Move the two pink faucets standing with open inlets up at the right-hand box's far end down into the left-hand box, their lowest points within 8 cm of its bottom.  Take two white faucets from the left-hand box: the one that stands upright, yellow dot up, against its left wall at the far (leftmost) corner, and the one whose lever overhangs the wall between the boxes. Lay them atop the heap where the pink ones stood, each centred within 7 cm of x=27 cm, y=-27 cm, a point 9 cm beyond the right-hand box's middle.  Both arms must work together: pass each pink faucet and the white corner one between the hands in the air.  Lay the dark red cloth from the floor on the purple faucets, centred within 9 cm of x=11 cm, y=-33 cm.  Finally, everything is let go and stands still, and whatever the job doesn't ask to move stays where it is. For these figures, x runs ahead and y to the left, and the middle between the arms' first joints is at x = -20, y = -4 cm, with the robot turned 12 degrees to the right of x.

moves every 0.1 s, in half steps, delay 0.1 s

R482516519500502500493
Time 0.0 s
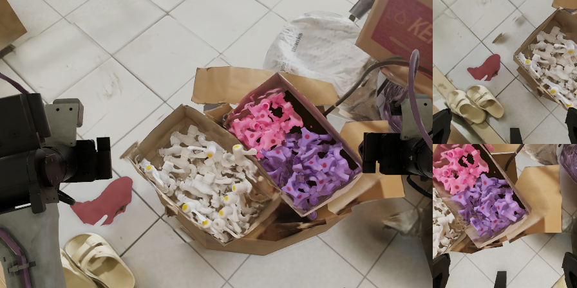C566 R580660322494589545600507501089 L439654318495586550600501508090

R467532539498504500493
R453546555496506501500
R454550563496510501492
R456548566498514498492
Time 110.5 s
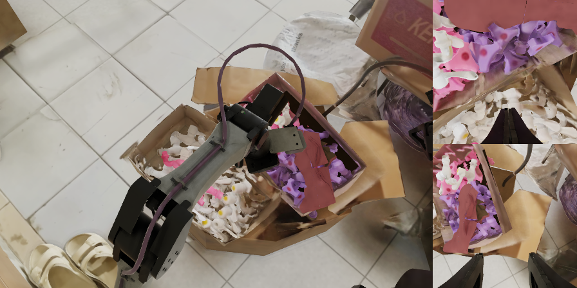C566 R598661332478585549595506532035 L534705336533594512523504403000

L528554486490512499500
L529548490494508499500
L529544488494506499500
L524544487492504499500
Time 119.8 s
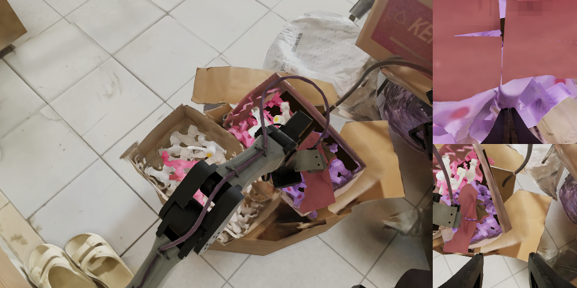C566 R598661332478585549595506532035 L552732334533594504517498401000

L515500508
L517502506
L514502502
L514502502
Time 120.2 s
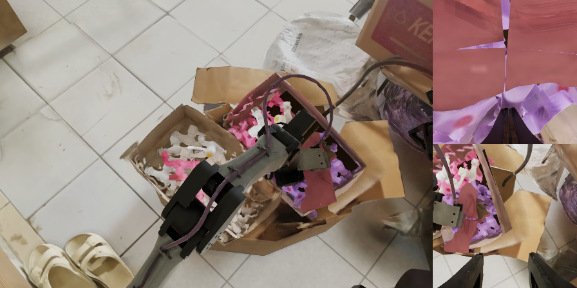C566 R598661332478585549595506532035 L554732335533594505517499402000

L516504500
L518504500
L518506498
L520506497
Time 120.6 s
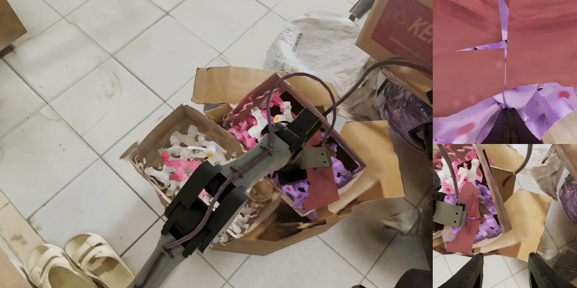C566 R598661332478585549595506532035 L555731336533594506518500402000

L522510495
L519508493
L513506490
L508506487
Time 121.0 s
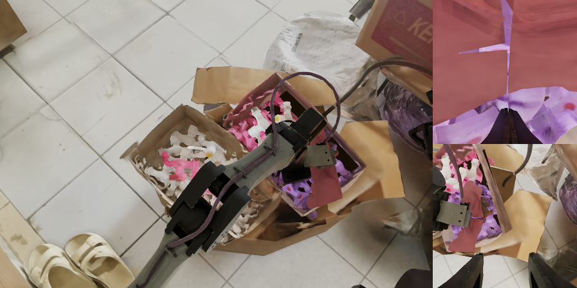C566 R598661332478585549595506532035 L558731338533594507518501402000

L504506485
L504506485
L504506485
L504506485
L504506485
L504506485
L504506485
L504506485
L504506485
L504506485
L504506487
L504504487
L502504488
L502504488
L502504488
L502504488
L502504488
L502504488
L503504490
L497494492
L489482495
L479458495
L469434494
L453400492
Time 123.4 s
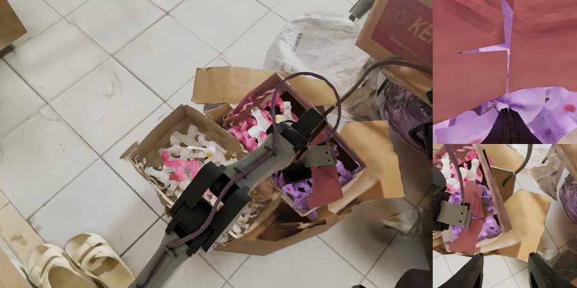C566 R598661332478585549595506532035 L558731338533594508518501402000

L439370494500498498500
L414358505506488497500
L430380523514488496500
L412390534516478496500
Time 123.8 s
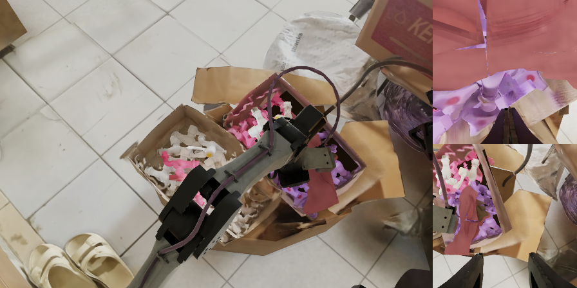C566 R598661332478585549595506532035 L552720330532595499517493402000

L402412539518472496500
L387424531516466498500
L390418539520462495500
L420422549523468493500
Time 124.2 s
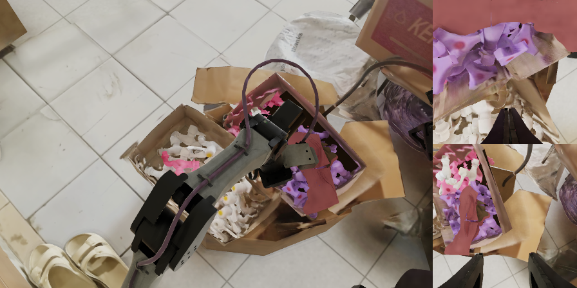C566 R598661332478585549595506532035 L540713328531595500526491404000

L420424551526466495500
L413430546524464495500
L395430542524460497500
L409432544524466499500
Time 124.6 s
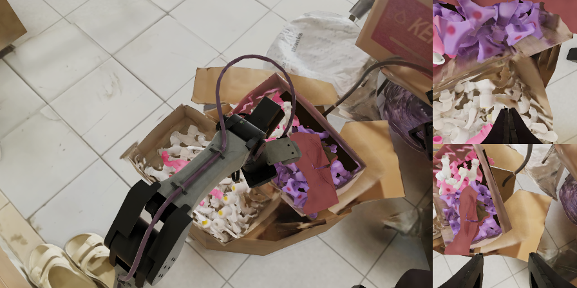C566 R598661332478585549595506532035 L529708328533594504538491408000

L409428546526466499500
L407432543524466499500
L388436535522460501500
L404438537522466501500
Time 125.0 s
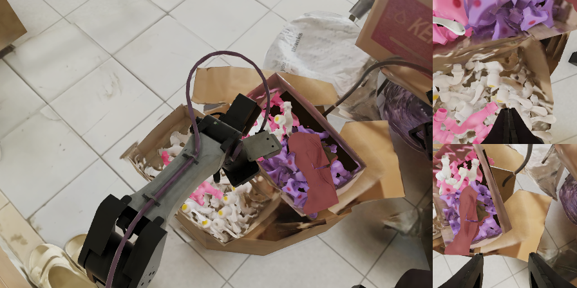C566 R598661332478585549595506532035 L519702328533594510549492413000

L404438533523466503500
L399440528521464503500
L382440524519460504500
L396444524519466506500
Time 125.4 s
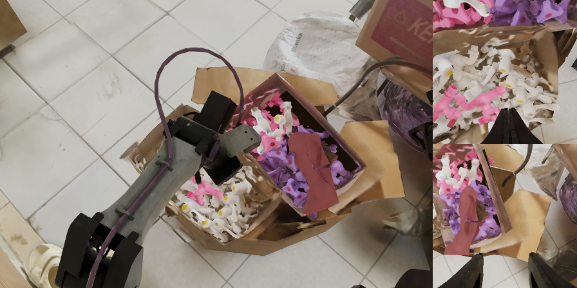C566 R598661332478585549595506532035 L508697329533593516560492421000

L398444522521466505500
L395446518519466506500
L383446516517462506500
L395448518517466508500
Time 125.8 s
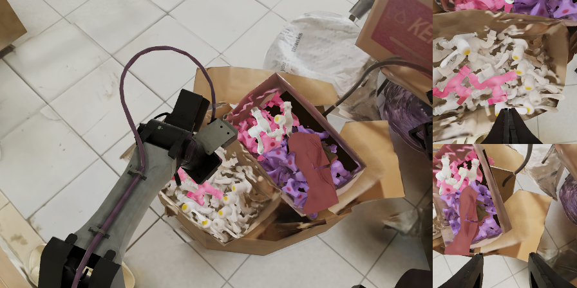C566 R598661332478585549595506532035 L496692329531592522570493429000

L407452514517470508500
L416458509515472508500
L416460509515474508500
L421460511515476508500
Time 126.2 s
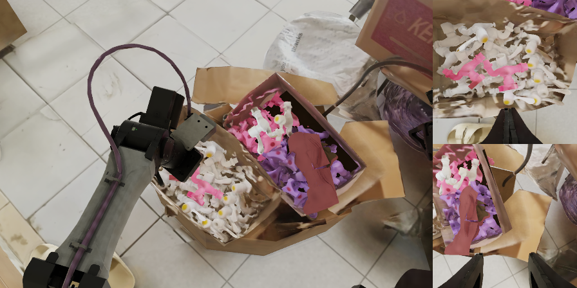C566 R598661332478585549595506532035 L487688329529592526577493437000

L429462512515478508500
L437466510515480508500
L441464512517482508500
L443464512517482508500
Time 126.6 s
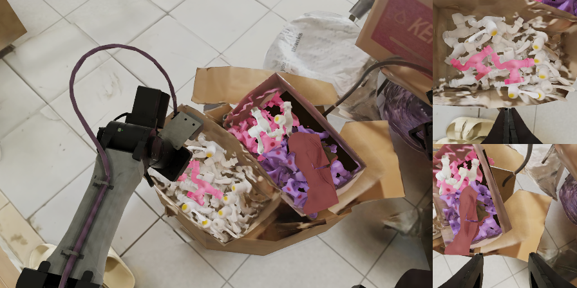C566 R598661332478585549595506532035 L482687329528592527581493442000

L441464512517482508500
L441466510517482508500
L447466511517484510500
L453468510515486510500
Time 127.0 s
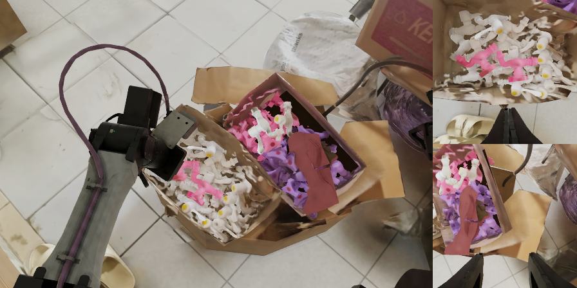C566 R598661332478585549595506532035 L479686329527592528583493445000

L457472510515488510500
L457472512515488510500
L459472513517488510500
L459472513517488510500
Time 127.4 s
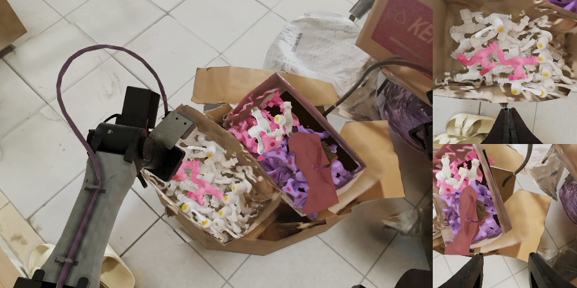C566 R598661332478585549595506532035 L479686329527592528583493445000

L459472513517488510500
L458470516517488510500
L457472514517488510500
L464474515515490508500
L470480514513492508500
L472484514511492509500
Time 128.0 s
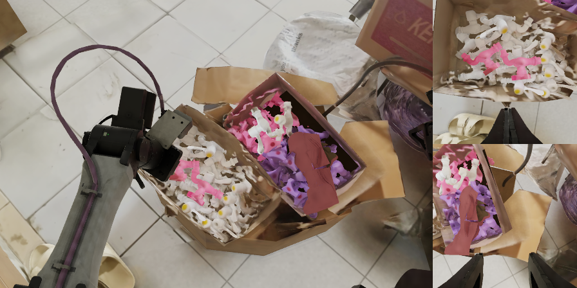C566 R598661332478585549595506532035 L477684329526592530584494446000

L472484514511492509500
L472482514511492509500
L472484514511492507500
L472484514511492507500
L472484514511492507500
L472484514511492507500
L472482514511492507500
L475484511511494507500
L485484510511496505500
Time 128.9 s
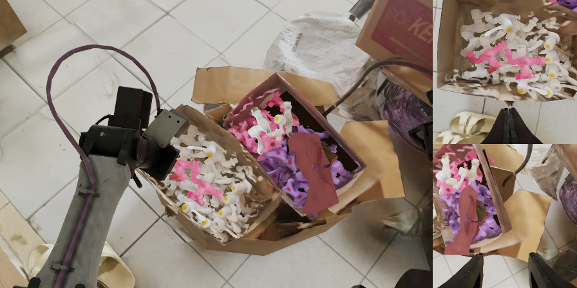C566 R598661332478585549595506532035 L475684329524592532586496448000

L491488509509498505500
L491490507508498503500
L493490507506498503500
L493492507506498503500
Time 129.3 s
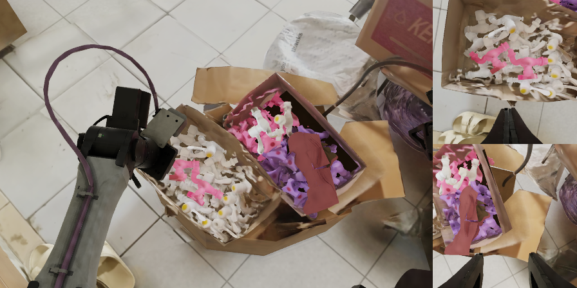C566 R598661332478585549595506532035 L474683330523591533586497449000

L493492507506498503500
L493492507506498503500
L493492507506498503540
L493492507506498503540
L495492505506498503536
L495494505504500501511
L497494504504500501506
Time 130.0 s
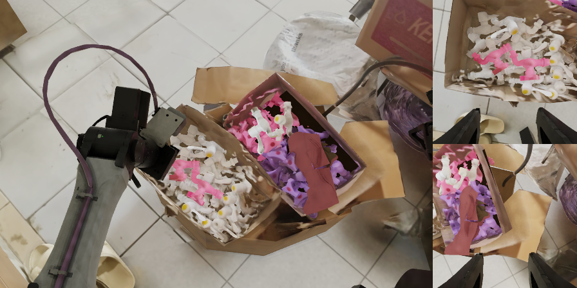C566 R598661332478585549595506532035 L474682330522591535586498449046

L496496503
L496496503
L496496503
L496496503
L496496503
L496498503
L496498503
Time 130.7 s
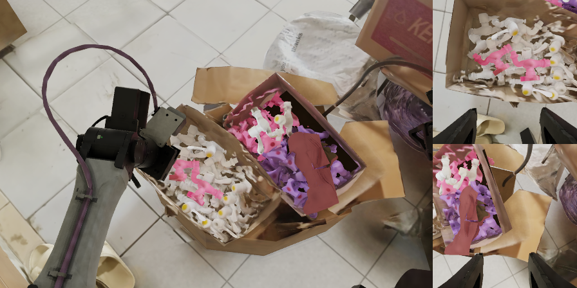C566 R598661332478585549595506532035 L474682330522591535586499449049

hold
hold
hold
hold
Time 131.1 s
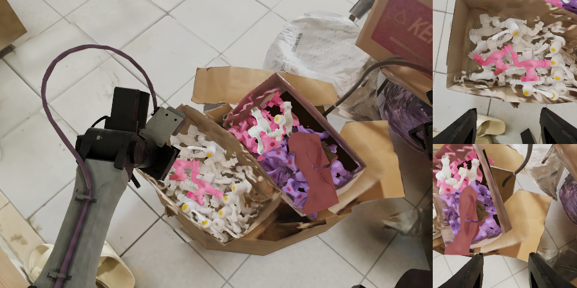C566 R598661332478585549595506532035 L474682330522591536586499449049

hold
hold
hold
hold
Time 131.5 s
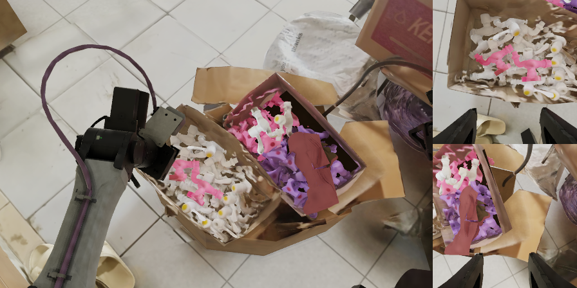C566 R598661332478585549595506532035 L473682330522591536586500449049

hold
hold
hold
hold
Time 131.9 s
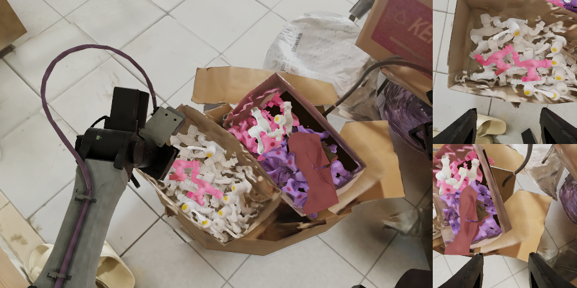C566 R598661332478585549595506532035 L473682330522591536586500449049

done
